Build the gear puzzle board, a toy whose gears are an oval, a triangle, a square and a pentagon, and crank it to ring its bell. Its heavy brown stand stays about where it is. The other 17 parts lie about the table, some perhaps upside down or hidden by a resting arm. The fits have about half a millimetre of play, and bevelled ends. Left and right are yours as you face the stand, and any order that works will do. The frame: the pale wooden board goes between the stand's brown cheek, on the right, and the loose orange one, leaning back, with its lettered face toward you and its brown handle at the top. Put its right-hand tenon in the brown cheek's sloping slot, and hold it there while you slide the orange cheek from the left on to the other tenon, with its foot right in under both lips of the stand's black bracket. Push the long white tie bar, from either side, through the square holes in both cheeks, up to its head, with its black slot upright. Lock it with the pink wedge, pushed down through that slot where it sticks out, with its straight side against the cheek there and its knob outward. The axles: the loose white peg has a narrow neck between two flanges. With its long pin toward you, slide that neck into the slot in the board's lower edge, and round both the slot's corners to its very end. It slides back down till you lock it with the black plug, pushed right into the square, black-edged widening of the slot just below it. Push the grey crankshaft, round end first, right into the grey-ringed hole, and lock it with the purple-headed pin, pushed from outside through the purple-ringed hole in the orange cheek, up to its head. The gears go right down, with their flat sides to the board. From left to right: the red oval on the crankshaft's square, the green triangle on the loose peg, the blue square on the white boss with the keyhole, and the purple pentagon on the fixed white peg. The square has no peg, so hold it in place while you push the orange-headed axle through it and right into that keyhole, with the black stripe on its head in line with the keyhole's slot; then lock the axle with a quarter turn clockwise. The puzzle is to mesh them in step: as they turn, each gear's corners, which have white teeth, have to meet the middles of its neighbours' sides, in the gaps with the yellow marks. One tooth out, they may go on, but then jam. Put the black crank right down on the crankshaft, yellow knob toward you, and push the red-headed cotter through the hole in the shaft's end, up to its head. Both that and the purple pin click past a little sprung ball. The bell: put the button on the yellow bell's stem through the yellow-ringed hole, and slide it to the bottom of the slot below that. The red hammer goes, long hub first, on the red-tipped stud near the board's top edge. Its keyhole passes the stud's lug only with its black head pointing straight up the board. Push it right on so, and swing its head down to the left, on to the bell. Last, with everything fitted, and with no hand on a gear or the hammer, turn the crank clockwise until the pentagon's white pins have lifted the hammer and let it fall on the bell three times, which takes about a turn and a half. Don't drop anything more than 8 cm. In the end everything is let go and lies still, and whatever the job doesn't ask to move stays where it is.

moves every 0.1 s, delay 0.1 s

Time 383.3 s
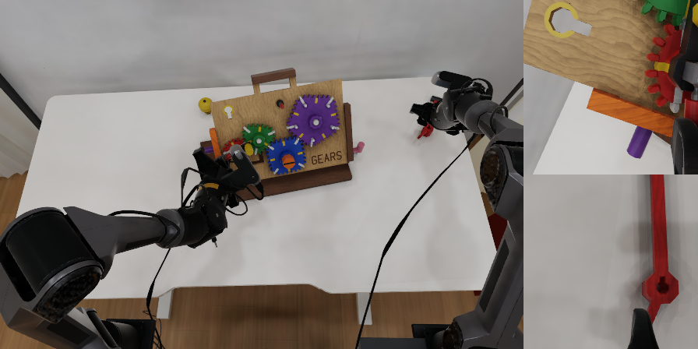C565 R598700372516591537591501459042 L468677338500558582544573448009

L511496503
L500500500500500500492
hold
hold
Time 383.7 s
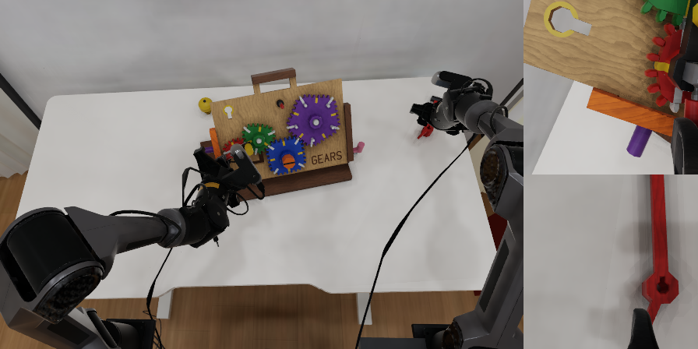C565 R598700372516591537591501459042 L469677338499558581544573448009

hold
L504498501
L507497502501502499492
L509495502501503499492
L511494503501504498492
L512494503501505498492
L514494503501504498492
L515494504500504498492
L515494504500504498492
L515494503501504498492
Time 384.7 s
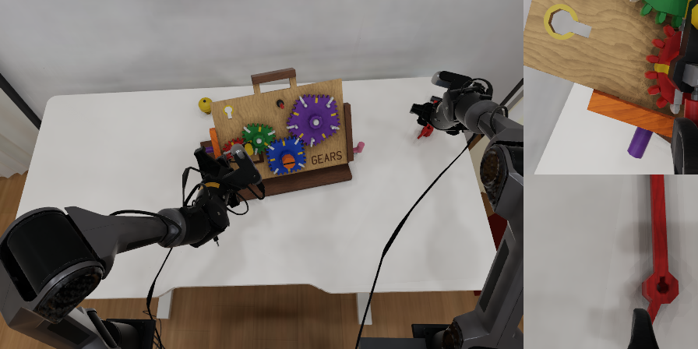C565 R598700372516591537591501459042 L469677339499558581543574448009

L516492504501504497492
L516491504501504497492
L514492502501504497492
L514492502501504497492
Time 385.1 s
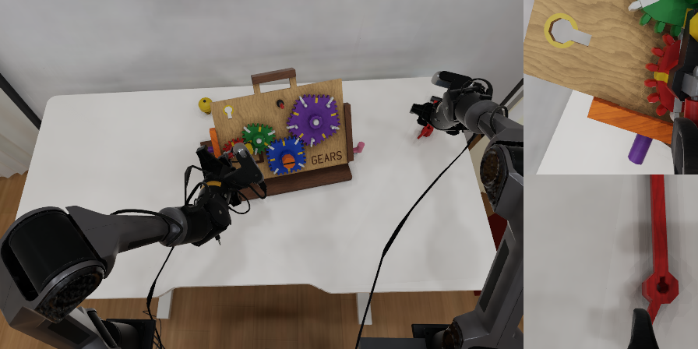C565 R598700372516591537591501459042 L470677339500558582542574448009

L514492503501504497492
L514492502501504497492
L514492502501504497492
L514493502501504497492
L514492502501504497492
L514492502501504497492
L513493502501504497492
L513493502501504497492
L514492502501504497492
L516491503502505497492
L519489504502505497492
L518489503502505497492
L518489503502505497492
L516490503502505497492
L516490503502505497492
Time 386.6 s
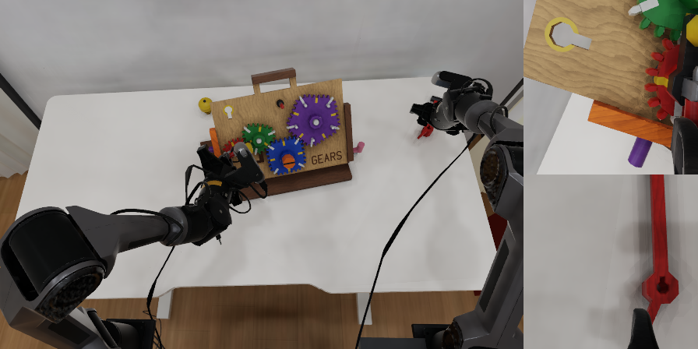C565 R598700372516591537591501459042 L470677339501558582543573447009

L516490503502505497492
L516490503502505497492
L516490503502505497492
L516490503502505497492
L512493502501504498492
L509495501501503498492
L507496501500502498492
L505498501
L503499500500501499492
L500501500499500499492
hold
L500501499499500500518
L499502499499500500518
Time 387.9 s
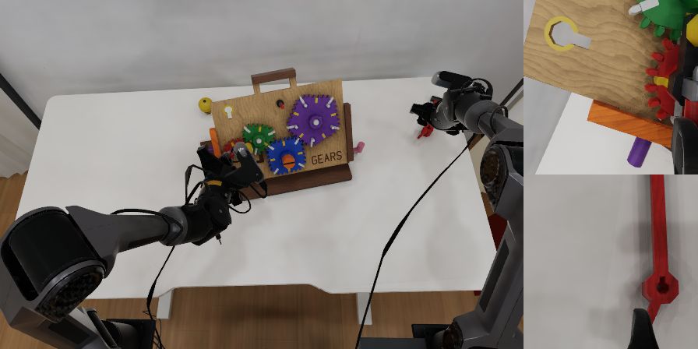C565 R598700372516591537591501459042 L470677339501558582543573447012

L498502499499500500513
L497503498
L497504498
L497504498
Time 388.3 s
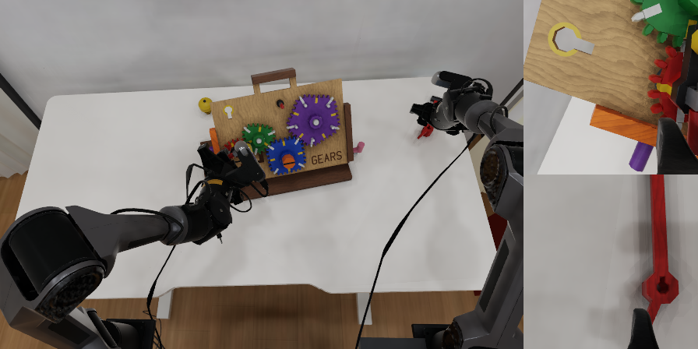C565 R598700372516591537591501459042 L471676340501558582543573448025

L497504497
L497503498
L496503498
L496502498
L496502499
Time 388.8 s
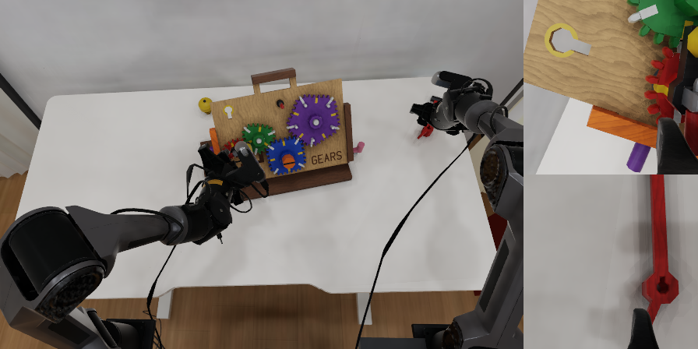C565 R598700372516591537591501459042 L471677339502558581543573447025

L497501499
L498500500
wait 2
L499493490
L499485481500499499500
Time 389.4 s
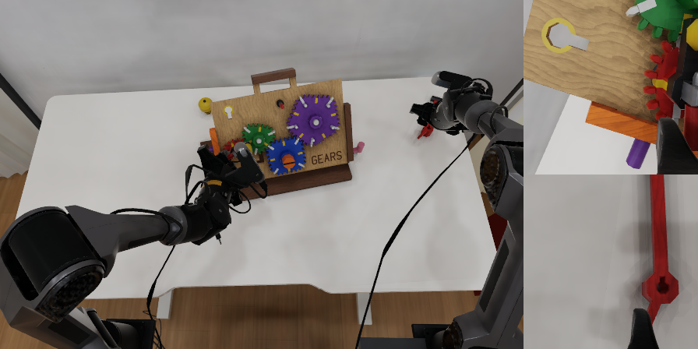C565 R598700372516591537591501459042 L470677339501559581543573447025

L488483489498495492500
L476483503498491487500
L468489516497489484538
L465493521497489483538
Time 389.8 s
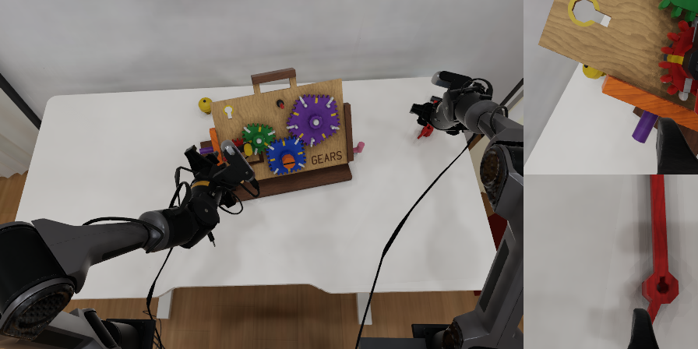C565 R598700372516591537591501459042 L463672338500561579555566449040

L475496518498492487523
L478496521498494486505
L479496526498494484500
L485494524500495486500
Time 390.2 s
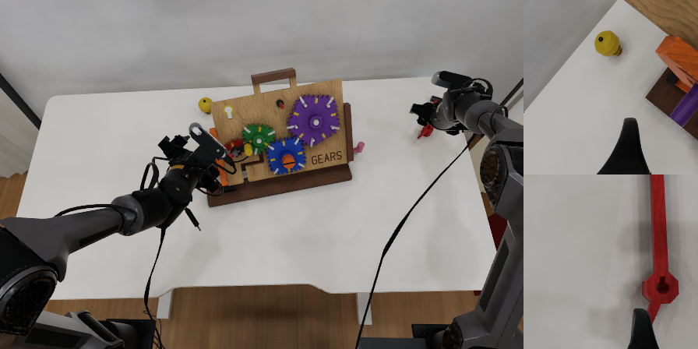C565 R598700372516591537591501459042 L453672345502565576570553453063

L488496529499496486500
L490501534496497485500
L492504530496497487500
L491510530493497489500
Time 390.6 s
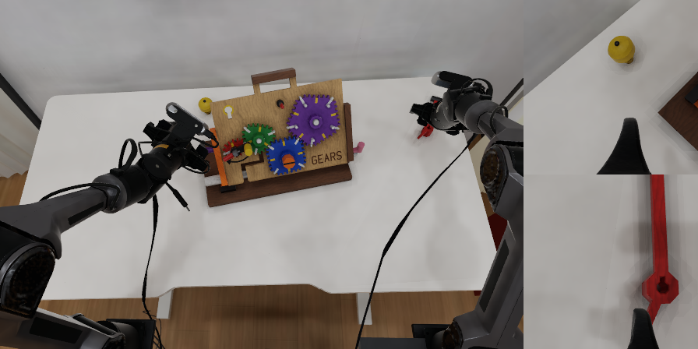C565 R598700372516591537591501459042 L449671353507566575580541456063

L491516532491498490500
L491518534490498490500
L492519536491499490500
L495519538491499489500
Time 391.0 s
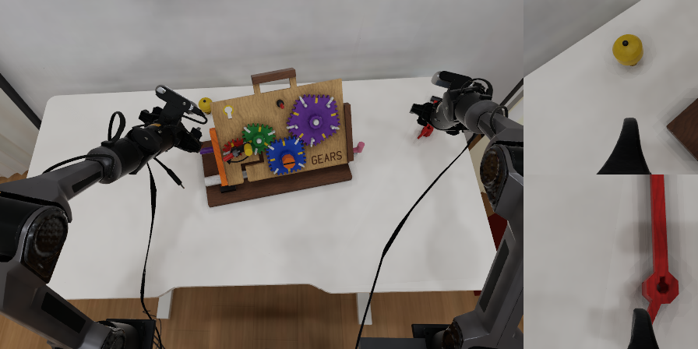C565 R598700372516591537591501459042 L445677365513572568586526456063

L498519539491500489500
L500521538490501491500
L501522538490502493500
L502523536489502494500
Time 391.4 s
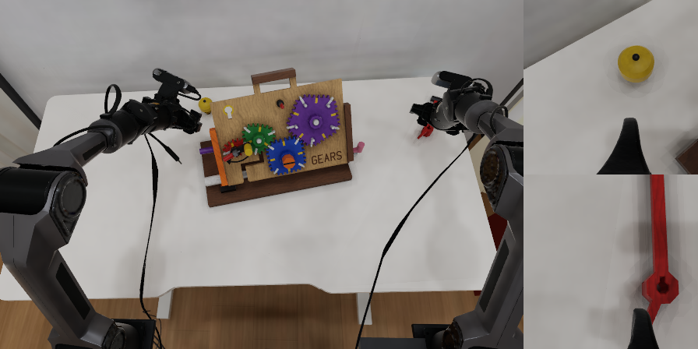C565 R598700372516591537591501459042 L444682377521576561588513454063

L502516523492502496500
L502516519493501498500
L503516519494501499500
L503516520494500500500
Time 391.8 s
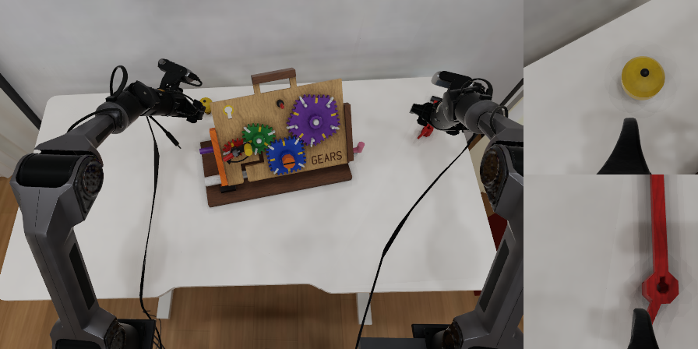C565 R598700372516591537591501459042 L445689386526581553587504452063

L502514516494501500500
L501512513495500500500
L501510510496500501500
L500509508497500501500
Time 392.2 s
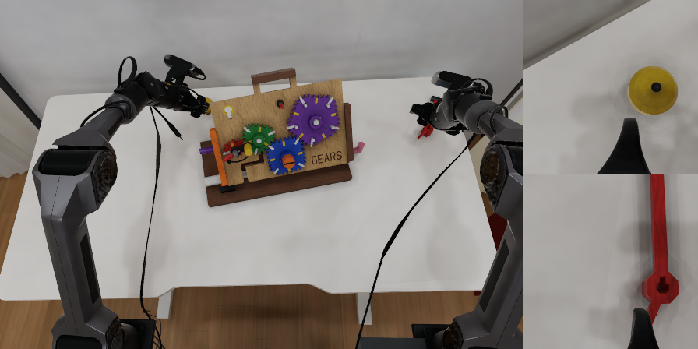C565 R598700372516591537591501459042 L446693391526584547587501451063

L500509507
L501508507498500501500
L501508508
L501507507498500501500
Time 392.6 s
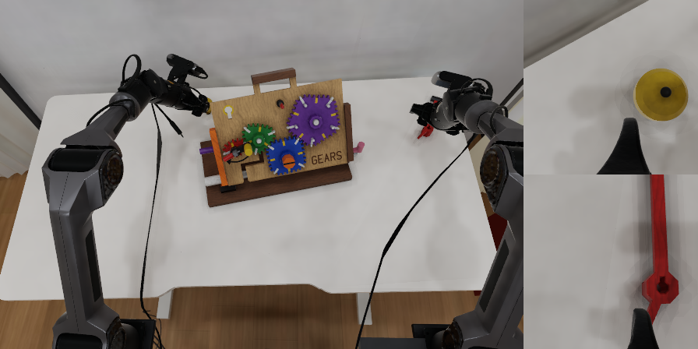C565 R598700372516591537591501459042 L446696393525586545587500451063

L502504505
L502502503
L502501502
L502501502
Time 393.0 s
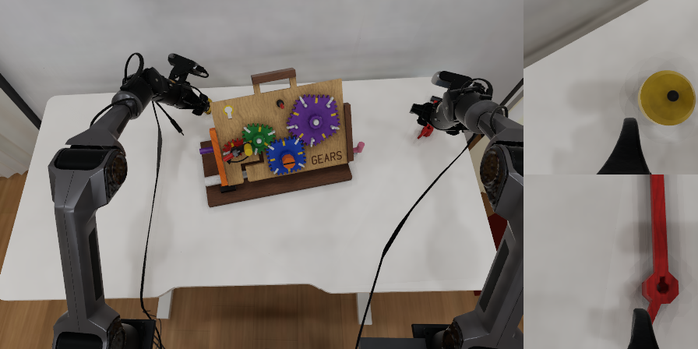C565 R598700372516591537591501459042 L446697393525586544587500451063

L502501502
L502501501
L502500501
L502500500
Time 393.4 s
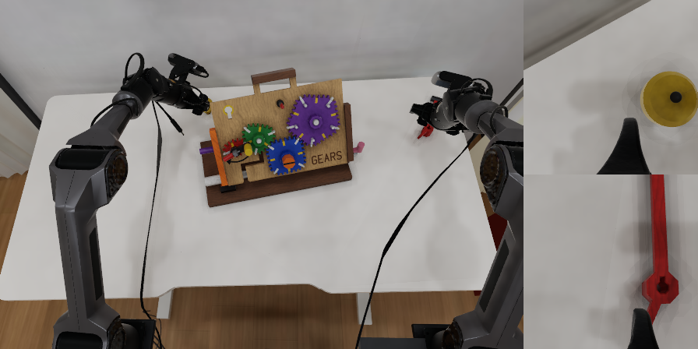C565 R598700372516591537591501459042 L446697394524586544587500451063

L502499500
hold
hold
hold
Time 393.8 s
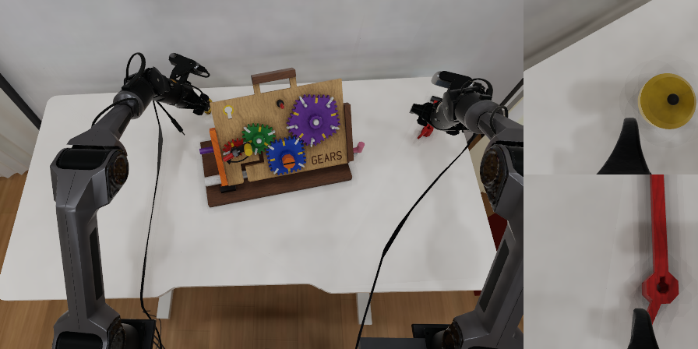C565 R598700372516591537591501459042 L446697394525586544587500451063

hold
L501509505
L502517509500499501500
L502519509
L503518507
L504514507
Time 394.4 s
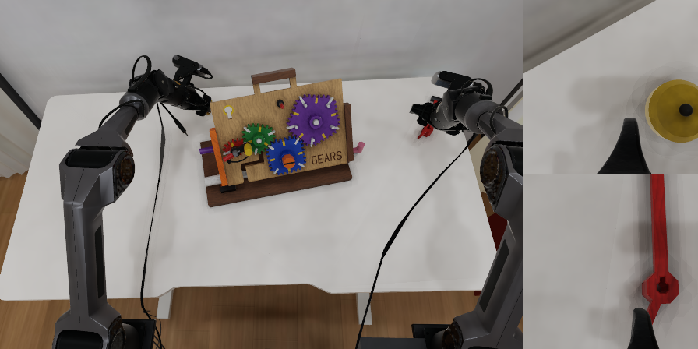C565 R598700372516591537591501459042 L447703396523587544587501451063

L504511507
L503510506
L502508504
L502507504
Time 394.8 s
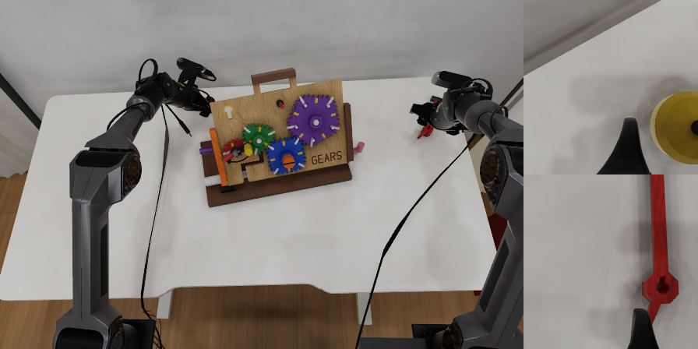C565 R598700372516591537591501459042 L448706398523587544587501451063

L502507504
L503507504
L502506503
L501504501
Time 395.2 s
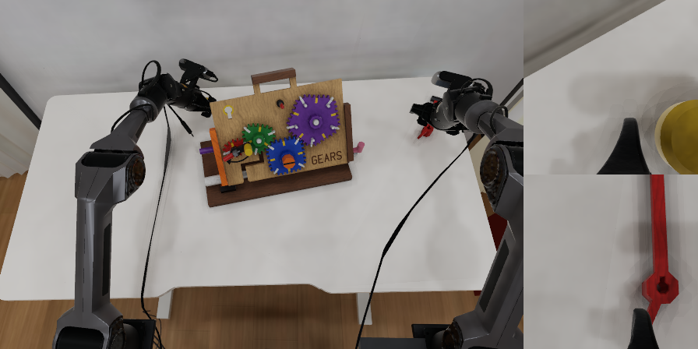C565 R598700372516591537591501459042 L449709399523587544587501451063

L501502501
hold
hold
L500500500500500500460
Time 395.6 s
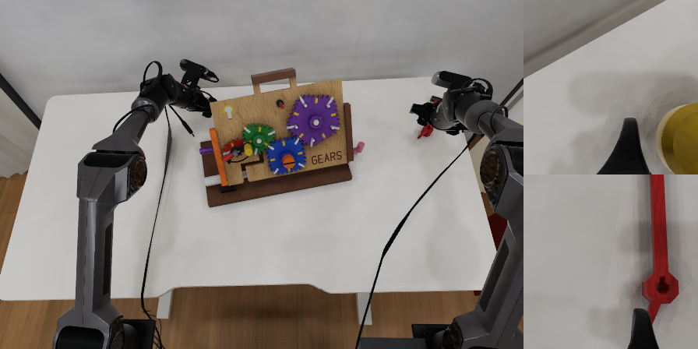C565 R598700372516591537591501459042 L449709400523587544587501451063

L500500500500500500460
L500500500500500500460
L500500500500500500460
L500501500500500500460
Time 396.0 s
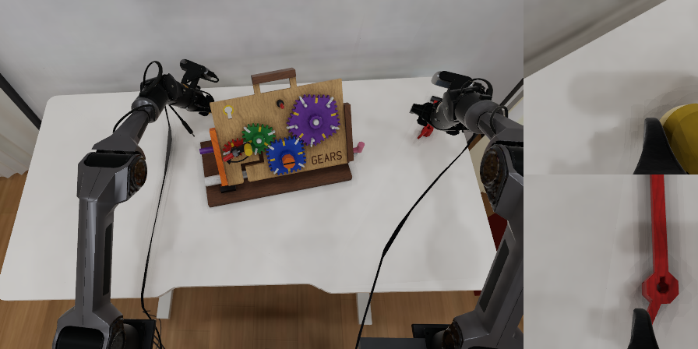C565 R598700372516591537591501459042 L449709400523587544587501451040

L500500500500500500460
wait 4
L500488499
L500476499
L500457499503504503490
L501440501508508506490
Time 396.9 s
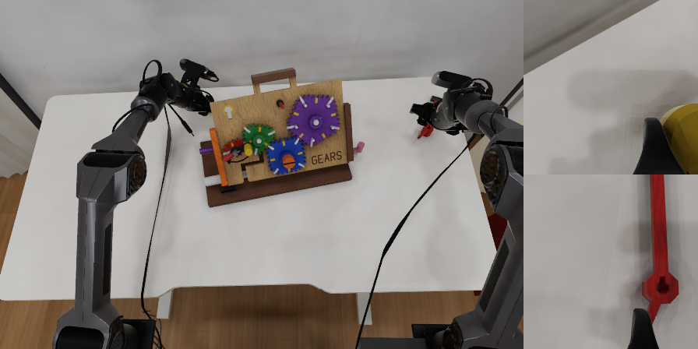C565 R598700372516591537591501459042 L449706399523587543587501451040

L502433501512512509490
L502435500514515511490
L502441497514516512490
L501444496515516513490
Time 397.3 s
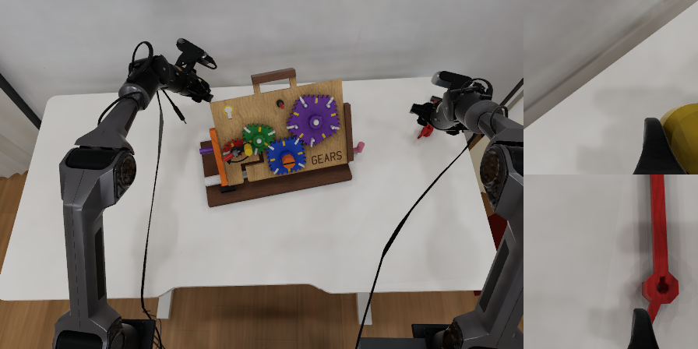C565 R598700372516591537591501459042 L450686398522584550578516439040

L501446494515516513490
L502446493516516513490
L505448490515516514490
L506450487515516514490
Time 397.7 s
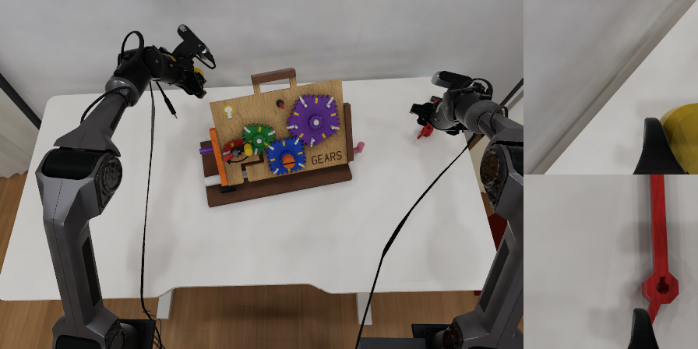C565 R598700372516591537591501459042 L451671395521579557562534430040

L509453483514517514490
L509455480514517514490
L511458477513517514490
L511460474513517514490
